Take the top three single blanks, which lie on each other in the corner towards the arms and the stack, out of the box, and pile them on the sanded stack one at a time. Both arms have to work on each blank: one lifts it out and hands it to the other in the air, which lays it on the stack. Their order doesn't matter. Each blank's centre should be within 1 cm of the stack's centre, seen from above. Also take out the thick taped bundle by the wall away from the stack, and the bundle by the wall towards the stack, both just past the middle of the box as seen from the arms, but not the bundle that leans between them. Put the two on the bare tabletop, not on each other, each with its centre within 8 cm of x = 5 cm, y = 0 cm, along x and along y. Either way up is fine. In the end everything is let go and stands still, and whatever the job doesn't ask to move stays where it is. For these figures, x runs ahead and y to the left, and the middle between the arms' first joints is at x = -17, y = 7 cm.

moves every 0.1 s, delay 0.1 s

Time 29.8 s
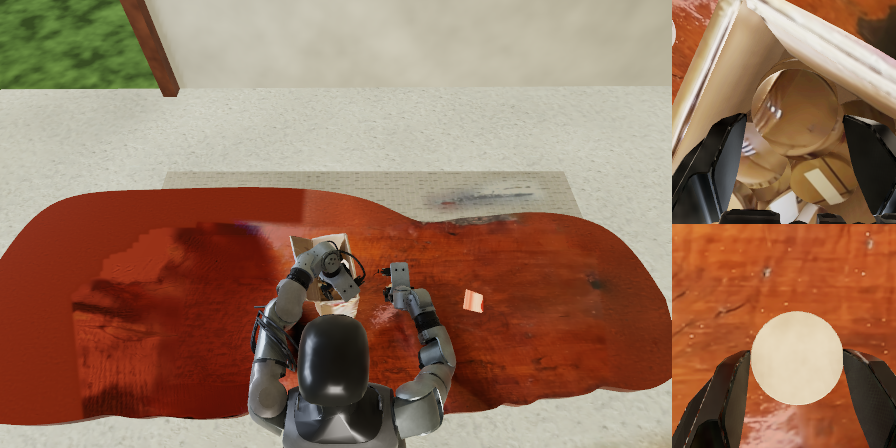C556 R537777376504584555600500492049e551727312 L493752361521596484420508441056e465704330

hold
R500500500500500500515 L500500499500500500488
R500500500500500500515 L500500499500500500488
R500500500500500500509 L500500500500500500494
hold
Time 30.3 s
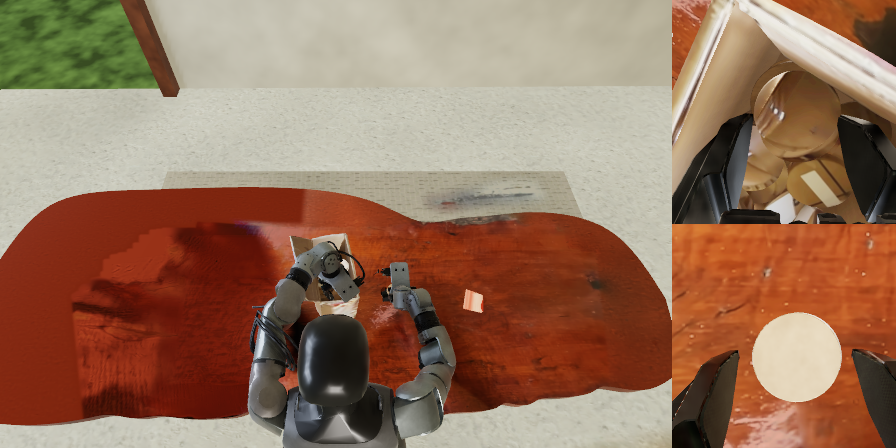C556 R537777376504584555600500492063e551727312 L493752361521596483420507441048e465704330

hold
hold
L500500500500500500506
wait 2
R500494499500500502500 L499495500
R499488499501499504500 L498490501
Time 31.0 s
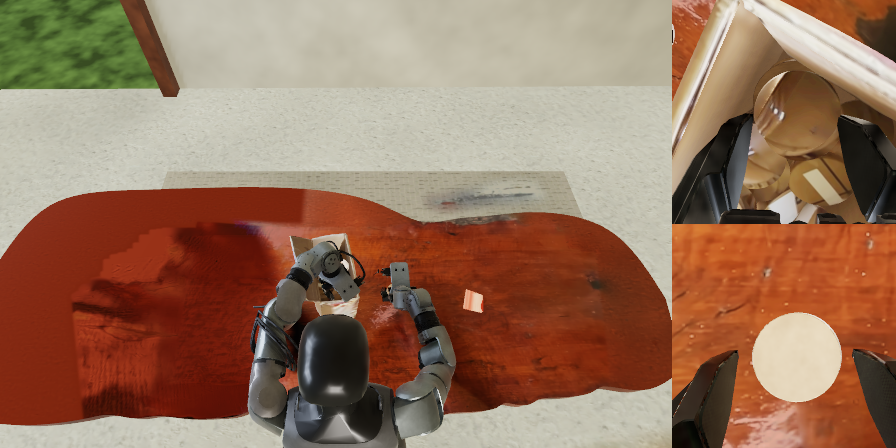C556 R537777376505584555600500492063e551727312 L493752361521596483420507441048e465704330

R498483499501499507500 L498486502
R498488499501500505500 L500488502
R498493497500500507500 L500487503
R498494496501499509500 L500484503501500500500
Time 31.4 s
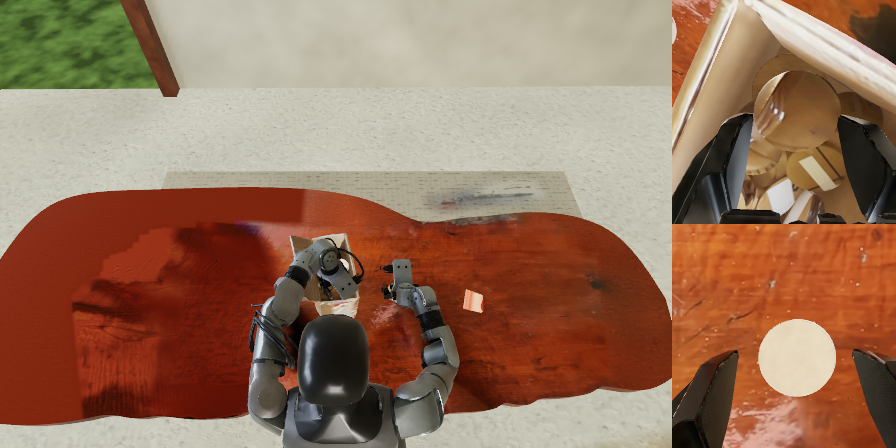C556 R536772376499583556600506493063e553726312 L492749361520596483420506441048e464702331

R497493495502499512500 L499481505
R497492496502499512500 L499482503502500500500
R496491498503499513500 L499483503504499501500e492483500
R496490498503499513500 L499482503505500502500
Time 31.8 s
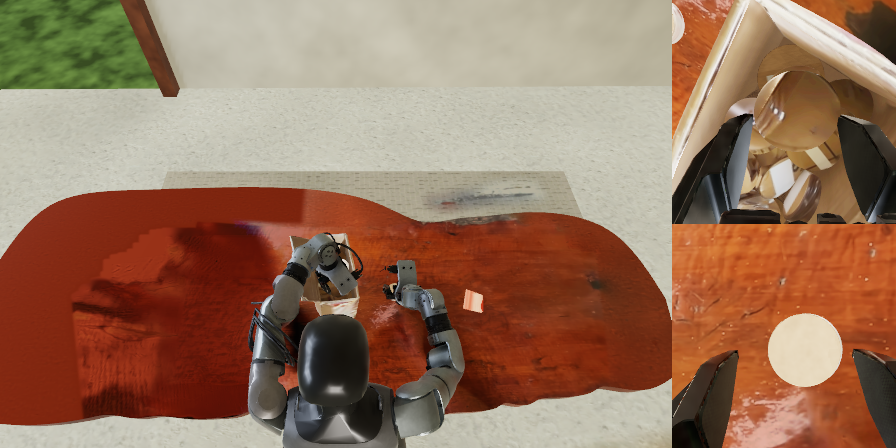C556 R535770375488581557598519494063e556726309 L491743363519597486420507441048e463698330

R496490497503499514500 L499484502505500503500
R497491498503500512500 L499488501504500502500
R497490497503500514500 L501487502504498500500
R496489497504499516500 L503486501504498498500
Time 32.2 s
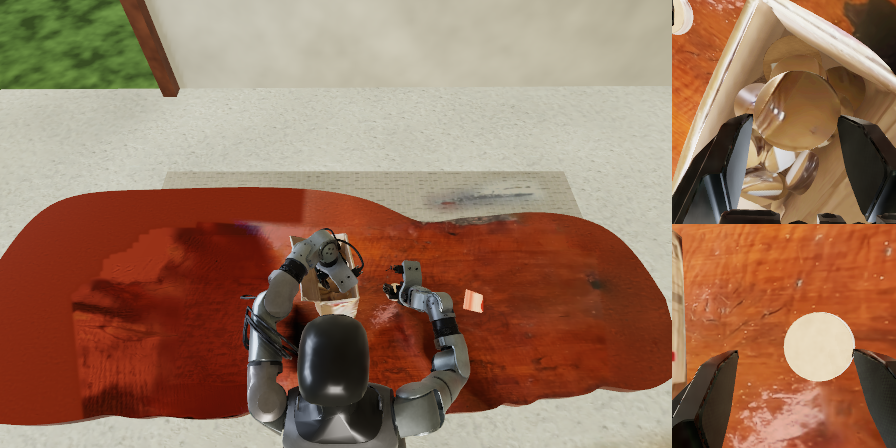C556 R534768373475577559594533496063e559726307 L490738363517598491420508441048e461693330

R498488497504499515500 L504486501503498497500
R497487497504499517500 L507487500502498494500
R497487497504500518500 L511486500500497490500
R498489497504500516500 L511486500500497489500
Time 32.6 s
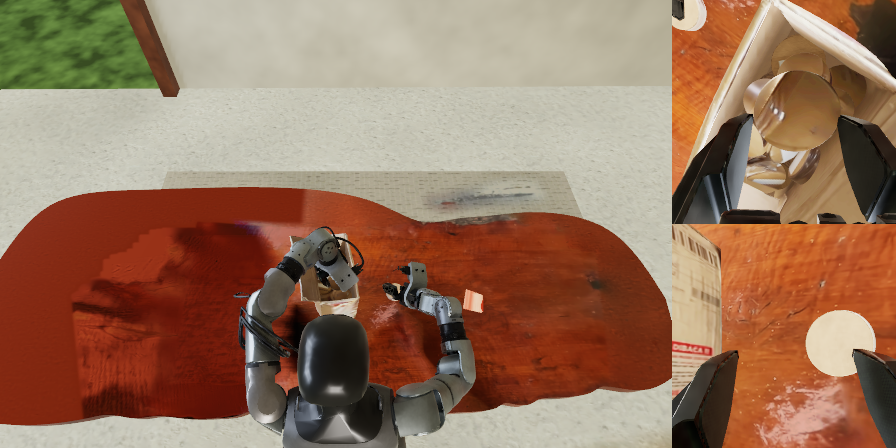C556 R532764372460569561586551499063e561726304 L491734363522597494422513438048e458690329

R499488497504500517500 L513485499499498488500
R498486497504500519500 L514484499499498487500
R500489497503500516500 L513485499500498489500
R500488496504500517500 L513486499499497488500e496493498
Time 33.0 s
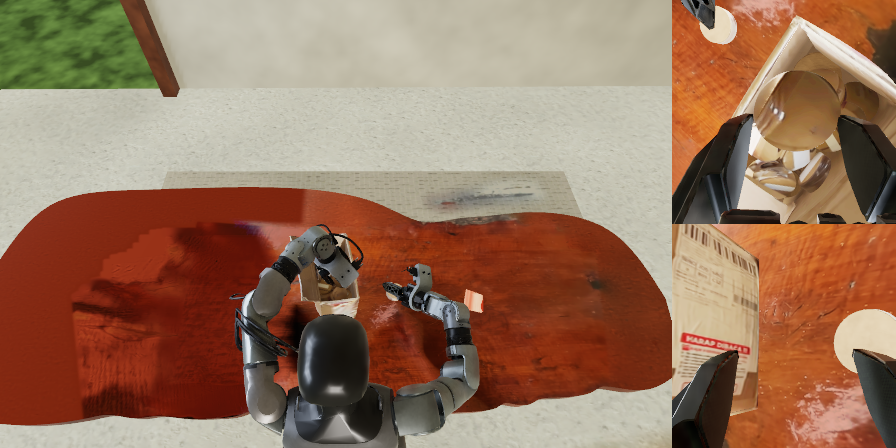C556 R530760371447557562574567502063e562727302 L494731363534594494427522436048e456689329

R499486496504500519500 L515485498498497486500
R500489497503501515500 L511489499498498490500
R501488497503501516500 L511491498498498489500
R500487495504500519500 L513491498498498487500
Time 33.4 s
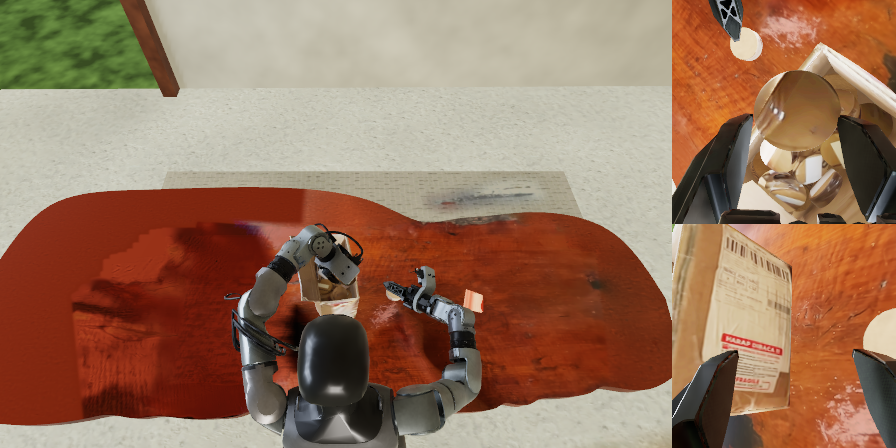C556 R529756370437545563561579505063e563727300 L498728363545589493432530433048e454688329

R499484495505499523500 L516492498496498484500
R499484495505499524500 L518493497495498484500
R499484494505500525500 L518495498494498484500
R499484494505500525500 L518496498494498484500
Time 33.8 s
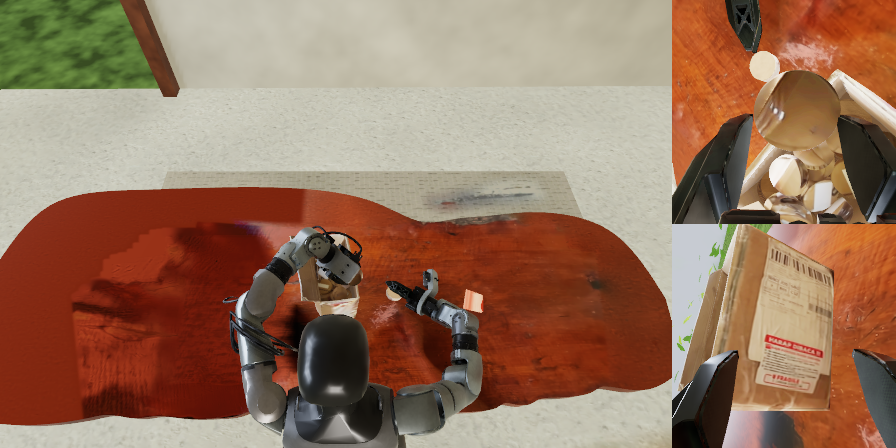C556 R528751368426522563537592510063e562728300 L502728362560580490439536429048e453691329

R499484494504500525500 L517499499494497484500
R500484494504500524500 L517499499494497484500
R499483494505499524500 L518501499493498484500
R499484494505499523500 L518500499493498485500
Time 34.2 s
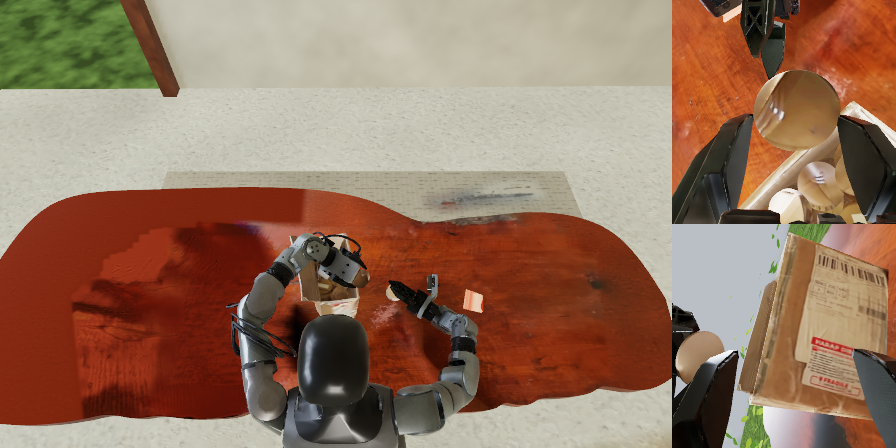C556 R527745367423497563508599515063e561730300 L507731361572568486448539424048e453696330

R500490496503499516500 L512497501496498489500
R501491496502500515500 L511495501497498489500
R500490496503499516500 L512497500497498488500
R500491496502499515500 L512497500497498489500
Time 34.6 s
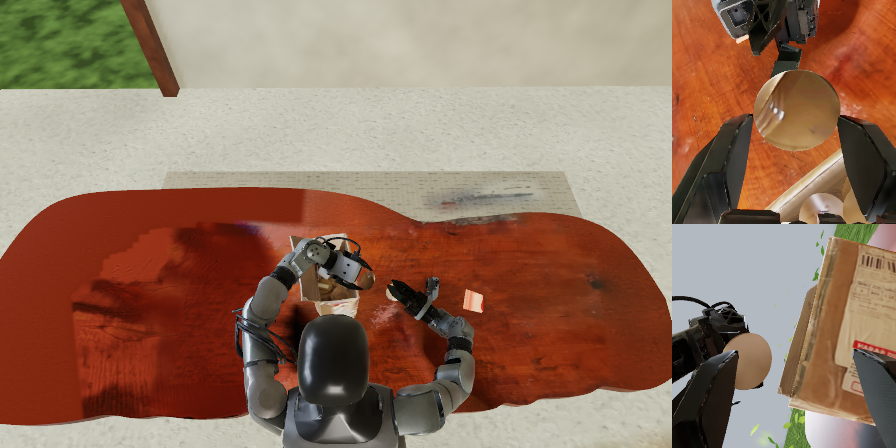C556 R527740365424479562488597519063e559731301 L510733360580558484455540420048e454701330

R501492496502499514500 L511494500497497489500
R500493495502499514500 L511493500497498489500
R500492495502499515500 L511494499497498489500
R500495496501500510500 L509493500499498491500
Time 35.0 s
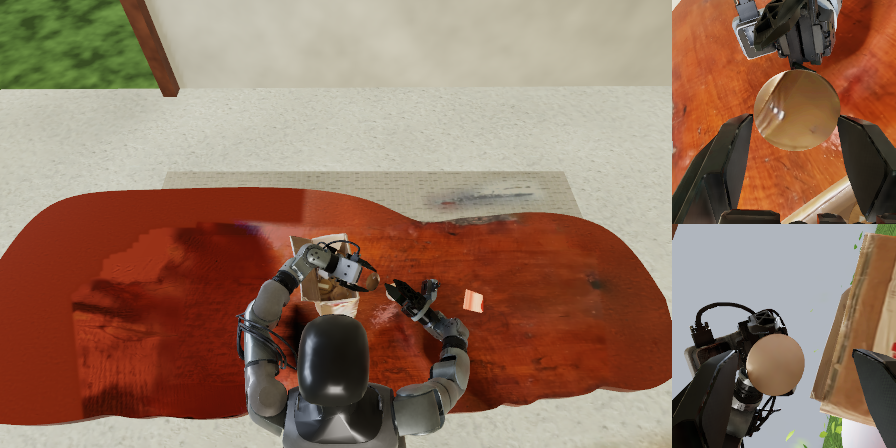C556 R526737364428464560471593521063e557731303 L514733360586548484461542418048e455704330

R500496497501500509500 L508493501499498493500
R500494497501500509500 L508494499499499493500
R501494497501500510500 L508494500499499493500
R501494497501500509500 L508494501499499493500
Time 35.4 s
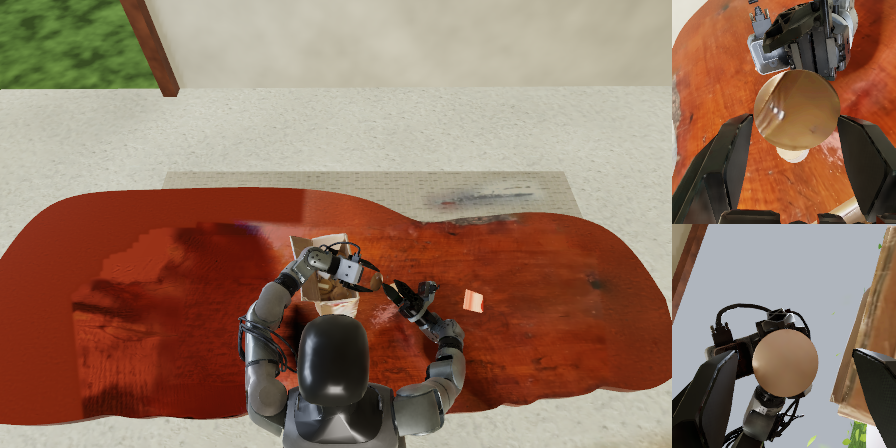C556 R526735363432457559462590522063e555732303 L516733360589543485465543417048e456706330

R501495498501500508500 L508494500499499494500
R501496498501500506500 L505494501499499495500
R500497499500500504500 L504495501500499496500
R499498499 L504496500500499497500
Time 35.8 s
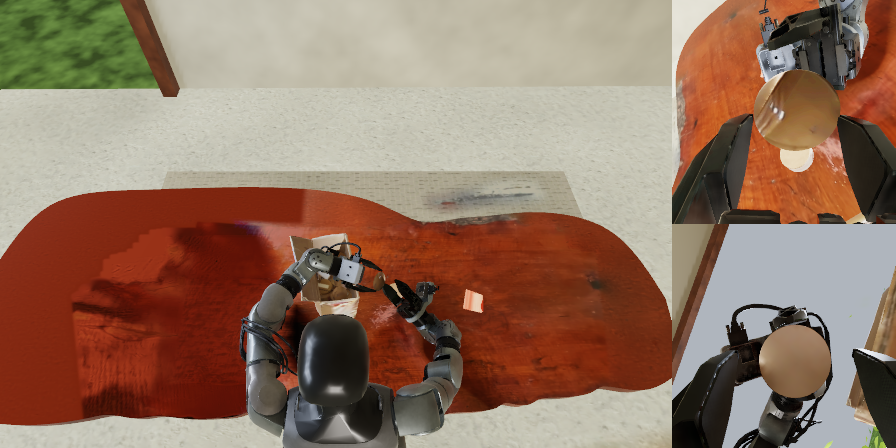C556 R526734363434452558457587523063e554733303 L517733360591540485467543416048e456707330

R498497499 L505496500
R498496499500500503500 L505498499
R498496499500500503500 L505499500
R499497499500500503500 L505499500500500498500
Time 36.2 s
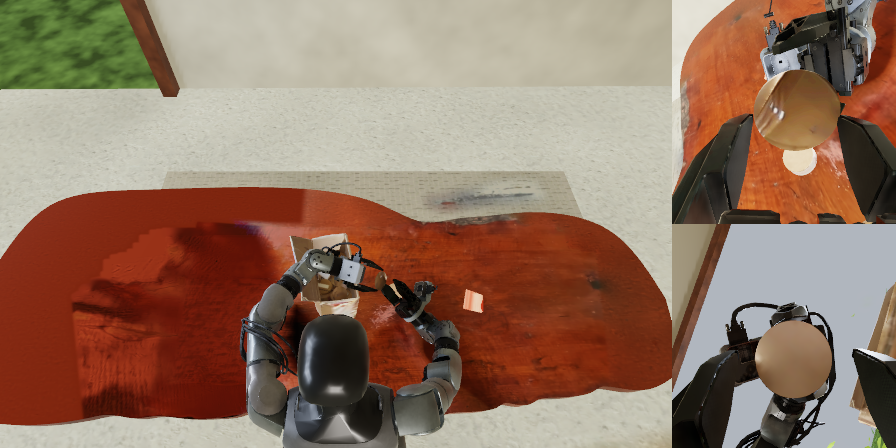C556 R524733363435451558456587523063e554733303 L519733360591538486468544416048e457708330

R499496499500501503500 L504499500
R499497499500501503500 L504499500
R499496498500500503500 L504498500
R499497498 L504498500
